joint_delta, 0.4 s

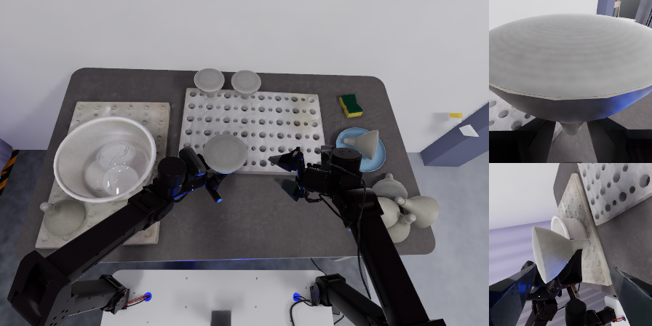R joints 9 67 61 -31 -47 66, 299 -136 275, 43 81 -41, -29 -31 -91, 82. L joints -35 84 52 12 20 6, 336 0 212, 53 -79 -32, -83 -56 2, 33. Camera 2 -2 925, 44 -7 -90, -2 -100 7

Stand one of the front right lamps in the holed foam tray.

R362452384599427559491 L488578584468429481467
